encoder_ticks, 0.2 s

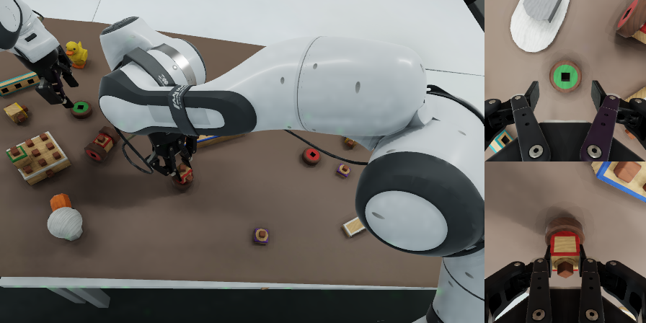R joints 35 34 18 -86 -9 95 7, 380 37 53, -26 -32 -91, 75 -67 2, 32. L joints -10 10 2 -122 -20 133 95, 572 328 66, 3 -25 -97, -100 -8 -1, 67. Camera 8 11 714, 52 -15 -84, -2 -99 16
2447,2435,2247,1070,1940,3123,2131,32,1933,2161,2074,659,1819,3565,3130,67

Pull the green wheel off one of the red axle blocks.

2446,2443,2246,1069,1940,3133,2129,0,1933,2161,2074,659,1819,3565,3130,68
